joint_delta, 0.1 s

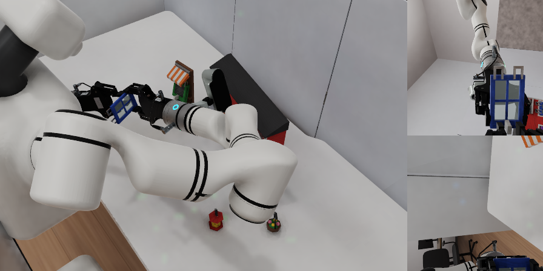R joints 54 87 -150 -77 -23 -43 164, 247 100 254, -20 92 -34, 8 -33 -94, 46. L joints -5 -102 -12 -32 -34 -105 254, 236 130 242, 58 -75 32, 7 -34 -94, 20. Camera -104 -627 989, 41 54 -73, 80 -60 0

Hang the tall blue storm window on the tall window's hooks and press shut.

R500500500500500500500497 L496507499477499518508501
